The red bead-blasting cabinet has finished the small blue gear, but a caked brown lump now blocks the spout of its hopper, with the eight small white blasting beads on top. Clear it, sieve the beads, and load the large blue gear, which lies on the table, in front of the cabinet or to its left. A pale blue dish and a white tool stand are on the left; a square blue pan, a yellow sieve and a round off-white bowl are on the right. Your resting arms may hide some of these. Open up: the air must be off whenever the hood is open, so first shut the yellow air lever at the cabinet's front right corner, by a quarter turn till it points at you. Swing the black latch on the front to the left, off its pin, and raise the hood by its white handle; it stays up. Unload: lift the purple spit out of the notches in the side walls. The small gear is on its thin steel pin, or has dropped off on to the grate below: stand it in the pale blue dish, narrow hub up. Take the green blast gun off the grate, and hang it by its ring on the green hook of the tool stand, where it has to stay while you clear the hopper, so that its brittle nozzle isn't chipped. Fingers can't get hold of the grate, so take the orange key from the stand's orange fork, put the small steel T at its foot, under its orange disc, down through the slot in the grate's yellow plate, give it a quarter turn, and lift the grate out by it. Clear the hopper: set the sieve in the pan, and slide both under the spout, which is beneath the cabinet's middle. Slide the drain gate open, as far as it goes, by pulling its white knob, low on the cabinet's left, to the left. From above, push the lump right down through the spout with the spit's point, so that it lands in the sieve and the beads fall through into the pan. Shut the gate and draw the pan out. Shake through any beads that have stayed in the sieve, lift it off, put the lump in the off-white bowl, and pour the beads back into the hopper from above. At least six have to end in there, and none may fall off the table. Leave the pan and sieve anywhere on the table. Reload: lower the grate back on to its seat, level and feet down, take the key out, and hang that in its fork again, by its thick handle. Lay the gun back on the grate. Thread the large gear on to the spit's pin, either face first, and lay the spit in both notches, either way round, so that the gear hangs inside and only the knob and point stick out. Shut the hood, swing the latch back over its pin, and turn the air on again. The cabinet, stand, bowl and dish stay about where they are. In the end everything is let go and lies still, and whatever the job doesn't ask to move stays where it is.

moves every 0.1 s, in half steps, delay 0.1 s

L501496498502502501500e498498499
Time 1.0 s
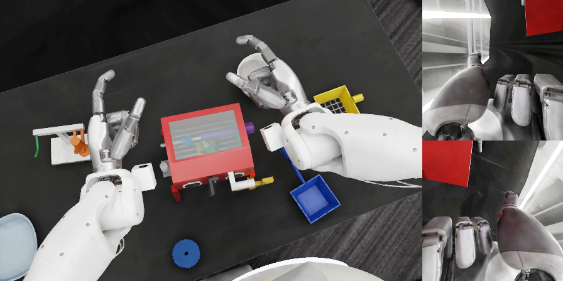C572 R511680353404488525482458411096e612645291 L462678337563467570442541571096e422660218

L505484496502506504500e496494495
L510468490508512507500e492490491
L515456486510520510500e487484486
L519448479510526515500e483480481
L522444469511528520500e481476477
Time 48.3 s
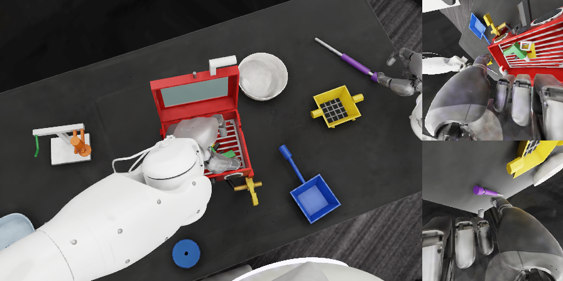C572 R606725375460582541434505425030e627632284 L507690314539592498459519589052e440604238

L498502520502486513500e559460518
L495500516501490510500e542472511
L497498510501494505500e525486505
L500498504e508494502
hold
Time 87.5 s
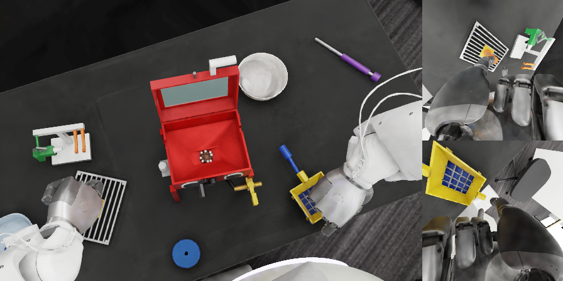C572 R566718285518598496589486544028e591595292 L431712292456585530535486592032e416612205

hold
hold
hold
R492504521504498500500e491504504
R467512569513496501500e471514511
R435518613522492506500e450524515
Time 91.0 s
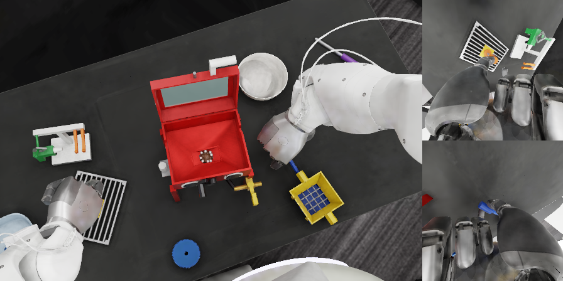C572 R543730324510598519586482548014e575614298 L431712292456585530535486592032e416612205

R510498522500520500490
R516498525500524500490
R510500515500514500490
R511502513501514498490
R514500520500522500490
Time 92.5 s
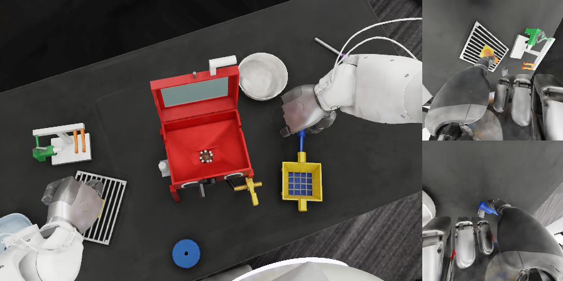C572 R555730338519598509597482484014e587615299 L431712292456585530535486592032e416612205

R514500508500520500490
R521500512500532500490
R525500510500536500490
R522500506500536500490
R520500505500536500490e512488495
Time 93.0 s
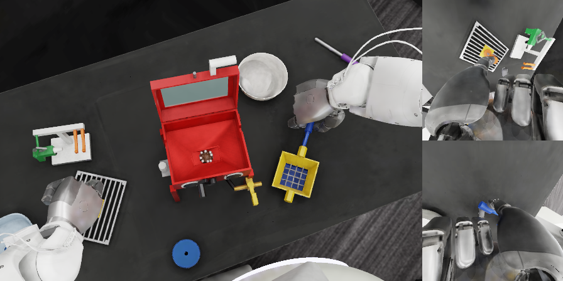C572 R560730340521598503589482458014e592614298 L431712292456585530535486592032e416612205

R520500502500536500490
R519498499500536500490
R518498497500536500490
R515500495500536500490
R513500494500534500490
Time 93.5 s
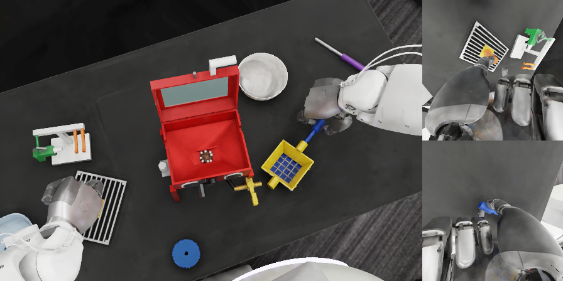C572 R564730340520598495569483430014e596611297 L431712292456585530535486592032e416612205

R510500490500534500490
R509500489500536500490
R505500496500520500490
R503500495500516500490
R503500490500524500490
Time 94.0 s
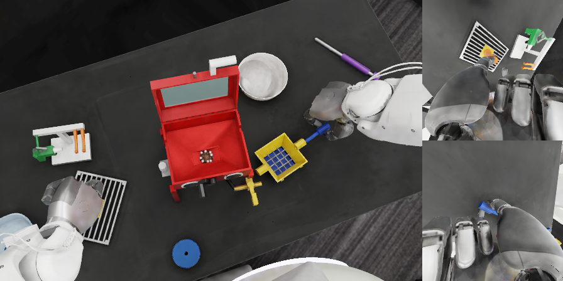C572 R566730337518598490549483414014e600610295 L431712292456585530535486592032e416612205

R503498490500522500490
R502498492500520500490
R500500493500520500490
R500500493500516500490
R500500493500514500490
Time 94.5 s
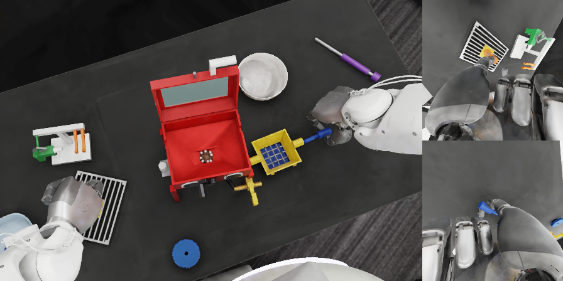C572 R567730335516598487532483407014e601609295 L431712292456585530535486592032e416612205

R500500496500510500490
R498500496500508500490
R496500495500508500490
R496500495500508500490
R496500495500508500490
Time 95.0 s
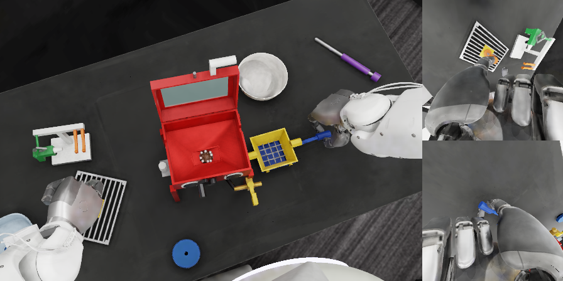C572 R566730334514598486523483404014e602609295 L431712292456585530535486592032e416612205

R496500495500506500490
R496500495500506500490
R494500494500508500490
R493500496500508500490
R497500498
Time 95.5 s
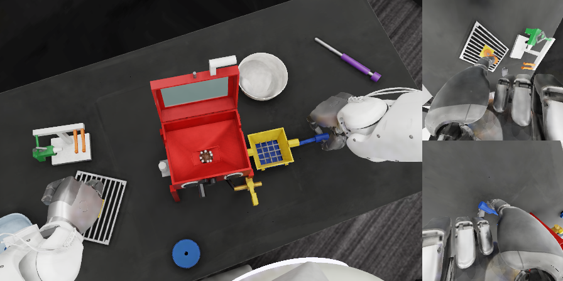C572 R564730332513598485517483403014e602609295 L431712292456585530535486592032e416612205

hold
hold
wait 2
R489500496
R477500491
R473500491
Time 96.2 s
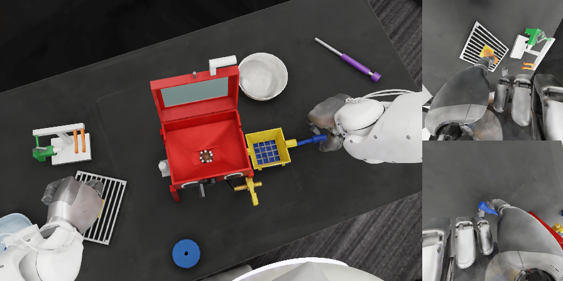C572 R562730331513598485516483403014e601609295 L431712292456585530535486592032e416612205

R478500494
R478500494
R476500493
R484500495
R484500495e475494504
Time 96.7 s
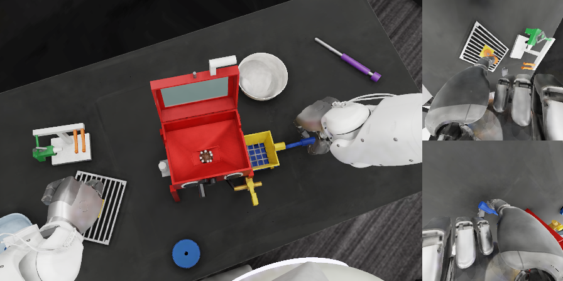C572 R556730330513598485516483403014e597609296 L431712292456585530535486592032e416612205

R477500496e467494504
R472500496
R473500494
R473500494
R473500494
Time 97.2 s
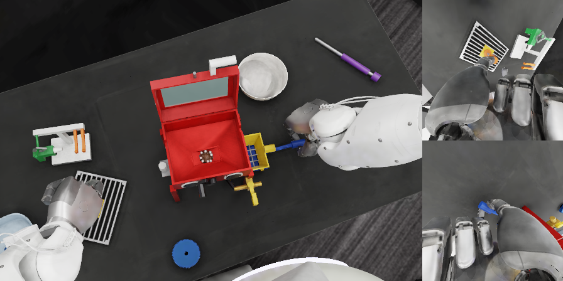C572 R549730328513598485516483403014e591609297 L431712292456585530535486592032e416612205

R475500495e467494502
R475500495e462494501
R472500496
R472500496
R473500494
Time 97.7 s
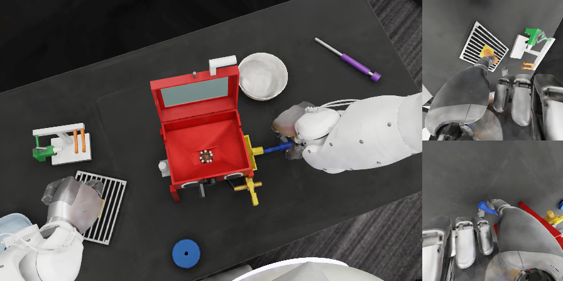C572 R542730327513598485516483403014e584608297 L431712292456585530535486592032e416612205

R473500494
R475500495e463494497
R475500495e456492496
R471498495
R472500496
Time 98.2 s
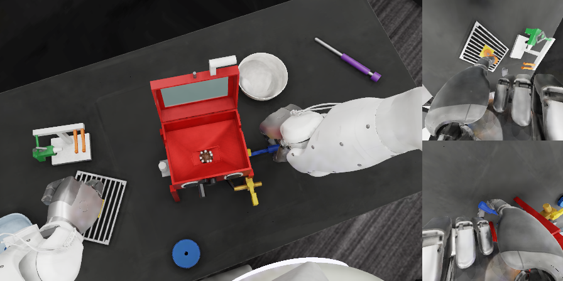C572 R535730326513598485516483403013e576608297 L431712292456585530535486592032e416612205

R473500494
R473500494e465496493
R475500495e460494493
R473500494
R483500497
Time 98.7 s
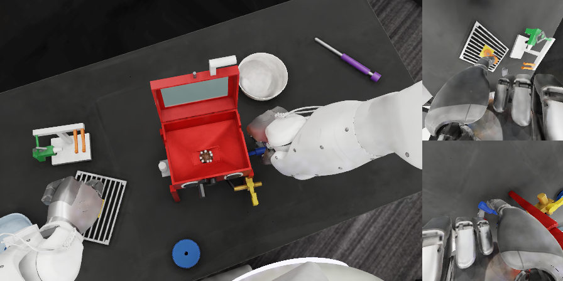C572 R528730324513598485516483403013e570608296 L431712292456585530535486592032e416612205

R496500500500502500520
R500500500500502500520e490496497
R500500500500500500512e490496497
hold
hold
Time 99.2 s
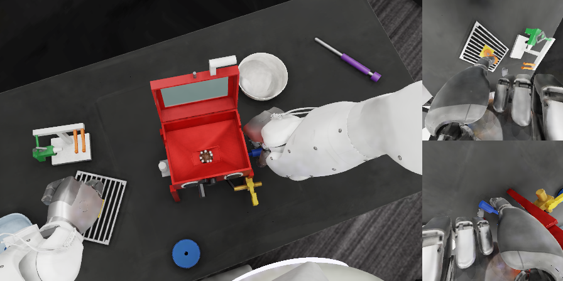C572 R527730324513598485516483403028e568607295 L431712292456585530535486592032e416612205

hold
hold
R501476503
R500452504
R510446506
R522450506
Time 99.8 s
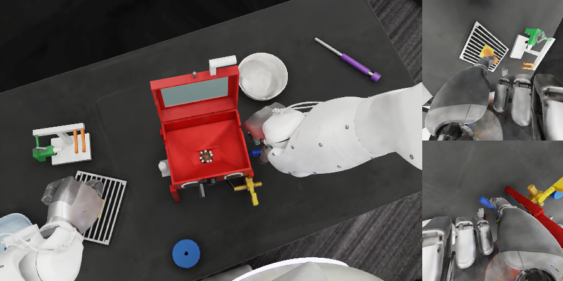C572 R528722325513598485516483403028e569602294 L431712292456585530535486592032e416612205

R516472505e501470487
R503494502e488488493
hold
hold
hold
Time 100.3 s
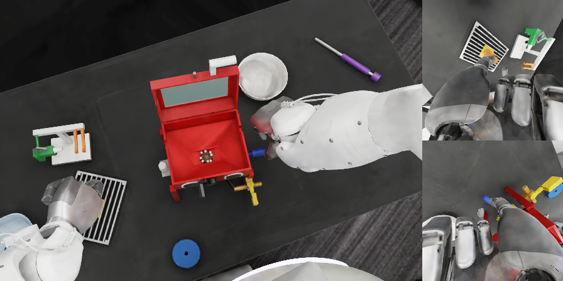C572 R531719325513598485516483403028e571597292 L431712292456585530535486592032e416611206

L536472518497494485500
L570446538496490470500
L581440544496488467500
L582440542494488466500
L545468521497494482500
L508494502
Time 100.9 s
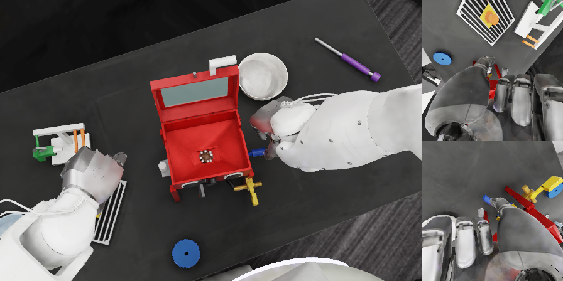C572 R530719325513598485516483403028e571597292 L449698302477594523522482596032e417609208

hold
hold
L504506500499498495500e499506502
L515522502494496483500e497516510
L531538502488494468500e496528519
L545546505486488455500e497542526
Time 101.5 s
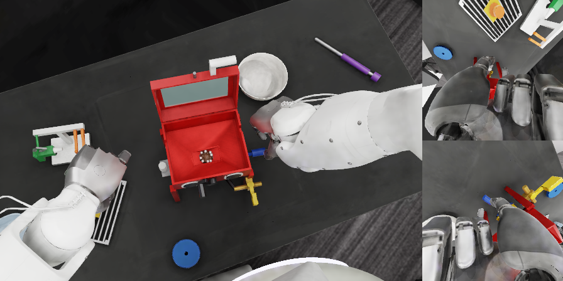C572 R530719325513598485516483403028e571597292 L452703302489598518516484597032e417613211

L552550509484484447500e496552528
L552548514486482441500e498560527
L549544519488478440500e498564524
L539538525492476442500e501566519
L527532525496476447500e501562514
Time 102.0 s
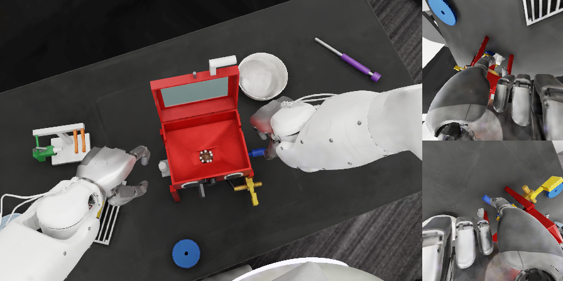C572 R530719325513598485516483403028e571597292 L465714308540591511490493599032e417627217

L515526522497476457500e504552509
L506520517499480469500e504540505
L503512511500490484500e502524501
L501504503500496493500e502510501
hold
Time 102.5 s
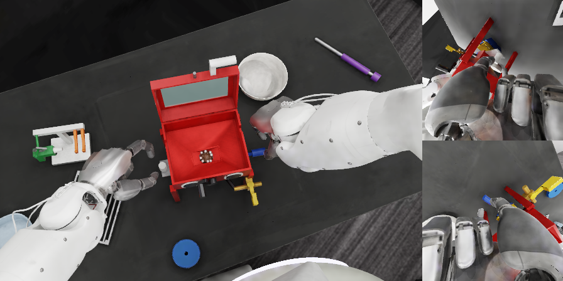C572 R530719325513598485516483403028e571597292 L467719312559579517474498597032e417637219

hold
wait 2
L508504502
L516510505
L520514505
L520512505
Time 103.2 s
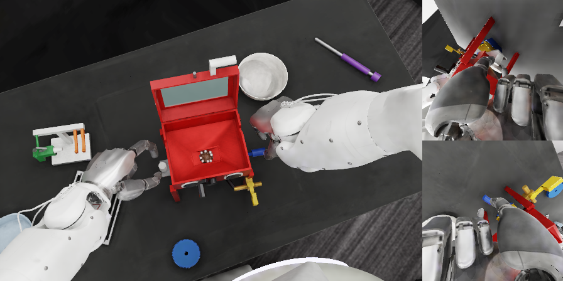C572 R530719325513598485516483403028e571597292 L470720312560578517474498597032e418638220

L519512504
L519512504
L511508502
L503502499500500500478
L500500500500500500478
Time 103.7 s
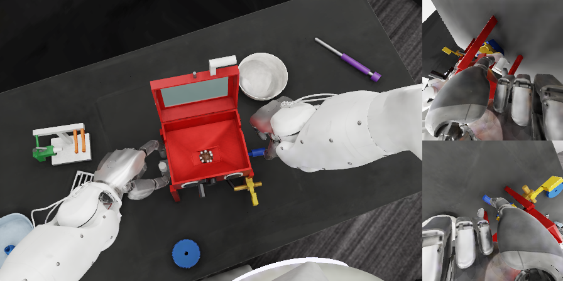C572 R530719325513598485516483403028e571597292 L473722313560578517474498597020e419640222

L500500500500500500493
hold
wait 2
L491500499
L483500497
L488500497
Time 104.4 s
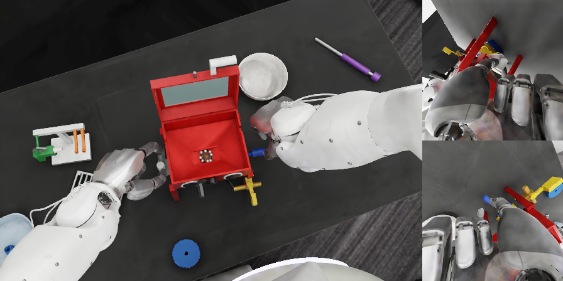C572 R530719325513598485516483403028e571597292 L472722312560578517475498597013e419640222

L489500498
L488500497
L488500497
L488500497
L489500498
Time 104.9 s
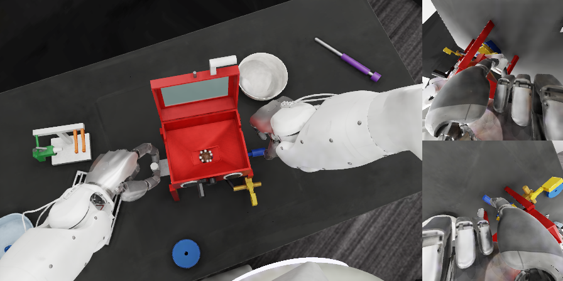C572 R530719325513598485516483403028e571597292 L469722312560578517474498597013e418640221

L490502497
L490502497
L494500499
L494500499
L494500499
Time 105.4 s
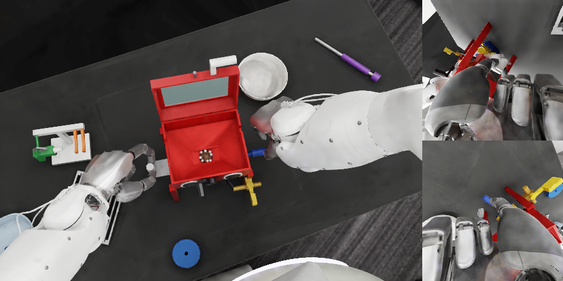C572 R530719325513598485516483403028e571597292 L467722311560578517474498597013e418639220

L494502499
L492502498
L492500498
L494500499
L495500497
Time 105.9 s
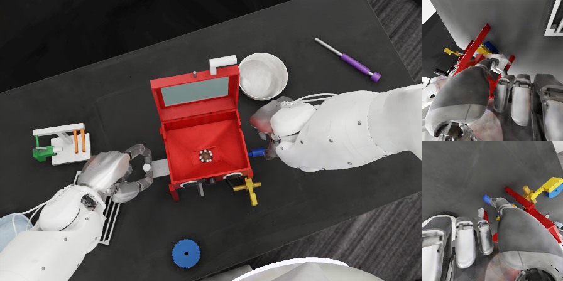C572 R530719325513598485516483403028e571597292 L465722311560578517474498597013e417639219

L493500496
L495500497
L497500498
L495500497
L497500498
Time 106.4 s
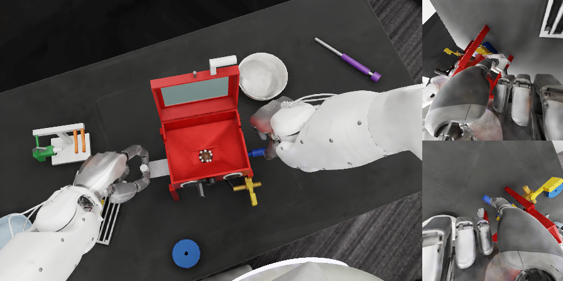C572 R530719325513598485516483403028e571598292 L464722311560578517474498597013e417639218

hold
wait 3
R500500521500506507500e511508504
R506500577508524523500e543528518
R537502641515546538500e576552528
R589502678522558542500e599568525
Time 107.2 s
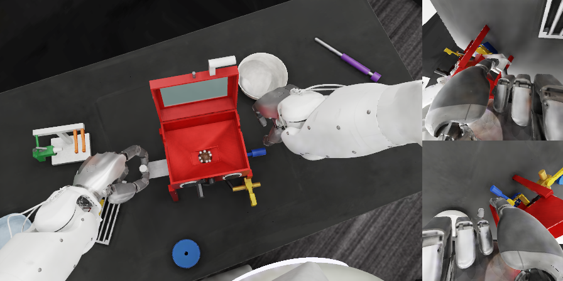C572 R533719342493599490500490400028e579603295 L464722311560578517474498597013e417639218

R644502682527562534500e605570514
R664502645525554524500e589558503
R621500583518532513500e557536498
R550500529507512504500e523514497
R507500504
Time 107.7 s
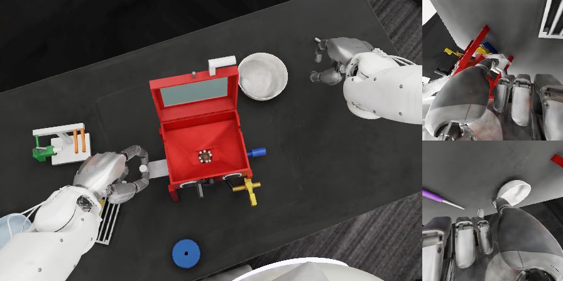C572 R563719374475596515463505407028e599616297 L464722311560578517474498597013e417639218

hold
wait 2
R513512501500506507500e514514499
R555538504503520523500e549546491
R622558508511536534500e586576478
R683556506519546532500e604580460
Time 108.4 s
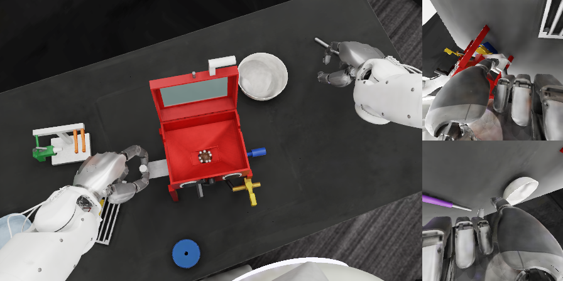C572 R576726375463590524449502414028e607623295 L464722311560578517474498597013e417639218

R701538496521546519500e595562451
R648518491515530506500e561534461
R560506495506510501500e522512485
R510500499
hold
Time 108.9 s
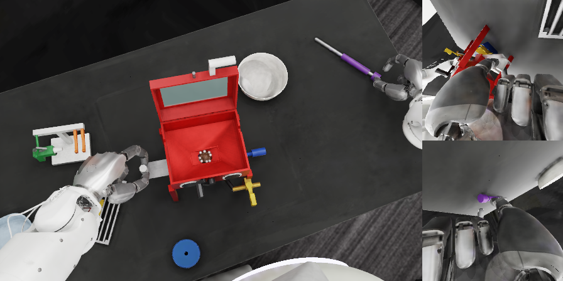C572 R606731374463583542431505428028e621634288 L464722311560578517474498597013e417639218

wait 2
R498508503
R494516506
R492520507
R492520507
R493518505
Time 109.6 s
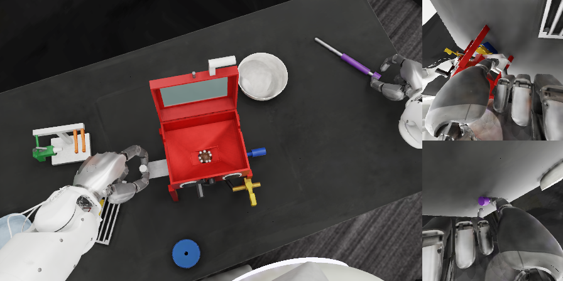C572 R605734376463583542431506428028e619637289 L464722311560578517474498597013e417639218

R493518505
R494512503500500500478
R496504500500500500478
R500500500500500500492
R500500500500500500492
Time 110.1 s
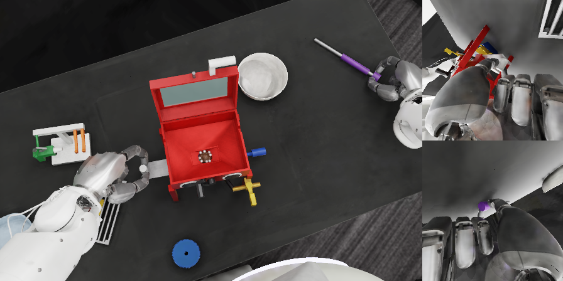C572 R604737377463583542431506428018e618638289 L464722311560578517474498597013e417639218

R500500500498500499492
R500456496499498497490
R498410492
R504404477507490488490
R500416456511478476490
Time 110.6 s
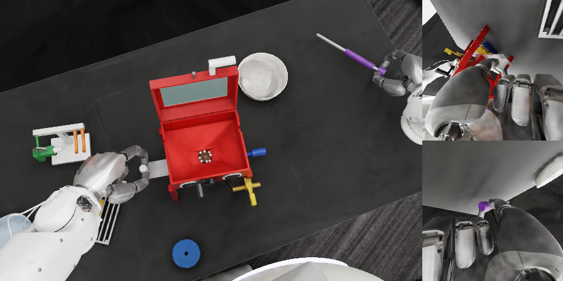C572 R603722373465584542435510425018e624627286 L464722311560578517474498597013e417639218

R500418452511476476490
R497418452511478476490
R497418452511478476490
R496416454511476476490e550450429
R497416452511476476490e537444431
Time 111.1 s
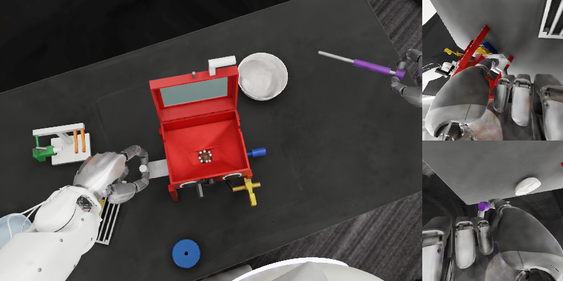C572 R603701359476587543461532414018e631606275 L464722311560578517474498597013e417639218

R497418452510478478490
R496414454511478476490
R496416451512476475490
R499450474508486486490e460438489
R501486498e482480503
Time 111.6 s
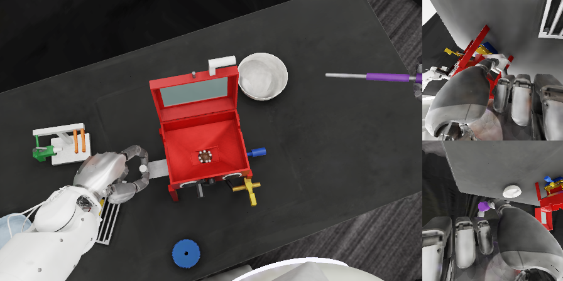C572 R602681347484587547484545412018e630587264 L464722311560578517474498597013e417639218

hold
hold
hold
R491492504500496496490e495494501
R461472512503486490490e484484500
R420448519506472485490e469470501
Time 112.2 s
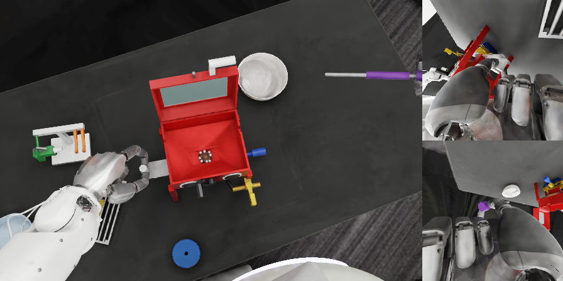C572 R598679349485587547490546412018e625583265 L464722311560578517474498597013e417639218

R384430517508462474490e454458499
R357418508511452465490e441450494
R342416494516446456490e432446491
R330422474520444449490e423446486
R329430457525444445490e414448481
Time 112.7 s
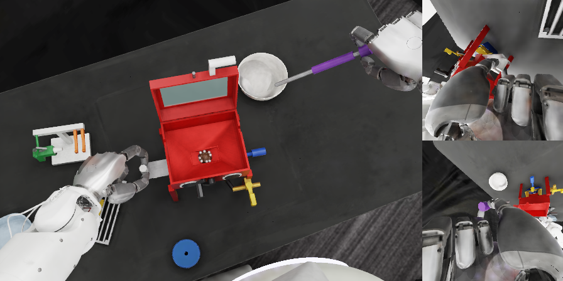C572 R557657348492585553547549427018e610571262 L464722311560578517474498597013e417639218

R337442443528444443490e413454475
R350456432530448444490e415462472
R366470425531452446490e418470469
R388482426531458453490e426478469
R411490435528466463490e439484474
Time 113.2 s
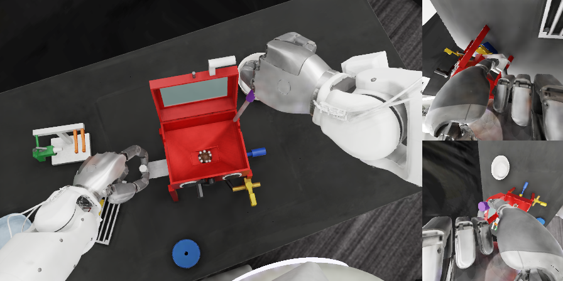C572 R518647330502567574593526474018e589562256 L464722311560578517474498597013e417639218

R437496450522476474490e456490480
R466498471513486485490e475496488
R487498490505494496490e491498495
hold
hold
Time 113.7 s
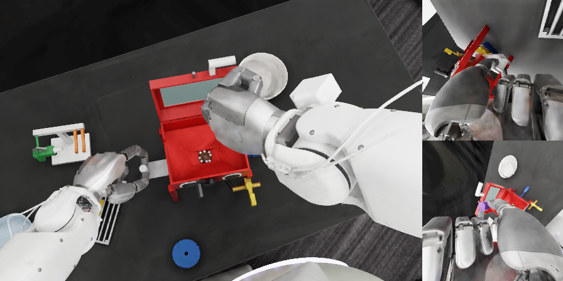C572 R509646322500559581598516488018e581561255 L464722311560578517474498597013e417639218

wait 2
R497512498499500497490e497504512
R480542491500496493490e493520549
R461572484501494491490e490542586
R454582480501494491490e489562604
R454572480502494497490e493572600
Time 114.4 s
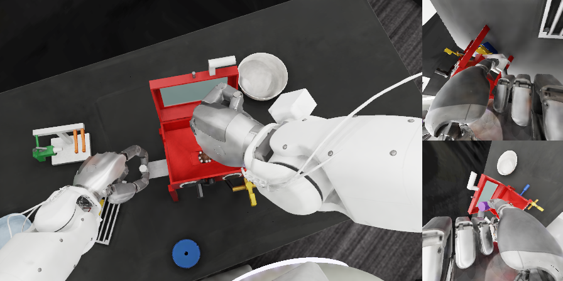C572 R501659319501558581599510492018e579567266 L464722311560578517474498597013e417639218

R462552485e495568580
R479530492502500501490e498546547
R495512497e499518518
hold
hold
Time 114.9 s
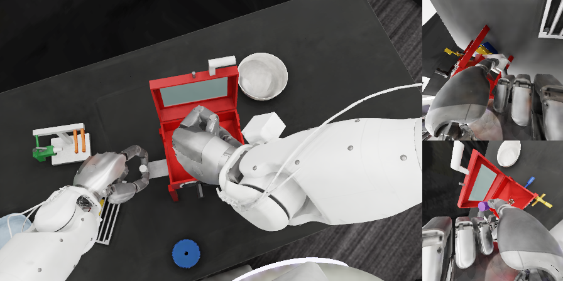C572 R496666317499557582599510494018e578578280 L464722311560578517474498597013e417639218

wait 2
R500510500
R502520501498502499490
R503524499
R503522499499500502490e505522519
R502520501e509526521
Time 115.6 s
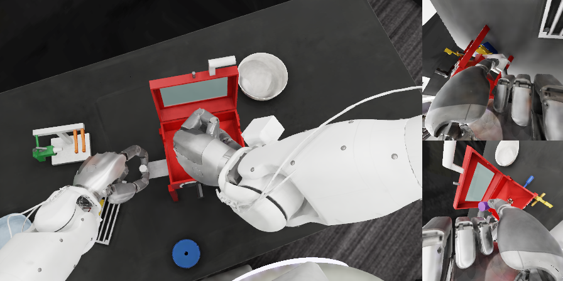C572 R496671317500557582599511493018e577580282 L464722311560578517474498597013e417639218

R502518501
R500518500
R500518500
R500520500e505524519
R500520500e509530521
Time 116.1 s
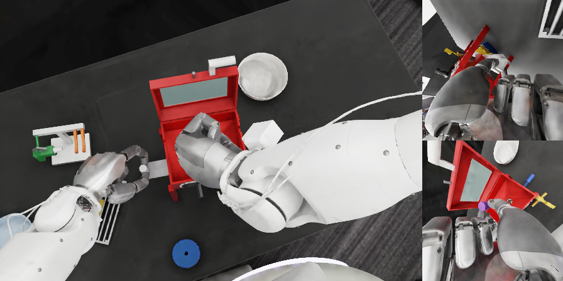C572 R496675317499557582599511493018e577585286 L464722311560578517474498597013e417639218

R503518499
R501518498
R500518500
R500518500e508530518
R500476500e530510508
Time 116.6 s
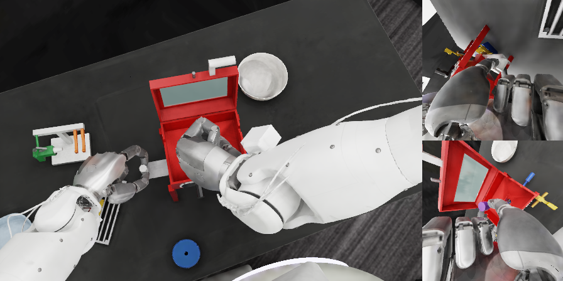C572 R496680317499557582599511493018e579588288 L464722311560578517474498597013e417639218

R503436499
R500420500
R500422500
R500456500
R500490500
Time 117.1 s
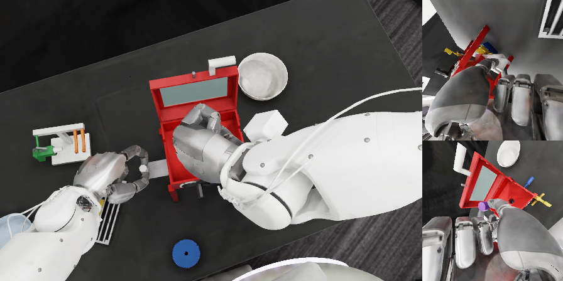C572 R496663317499558582599511493018e586584285 L464722311560578517474498597013e417639218

hold
hold
hold
hold
hold
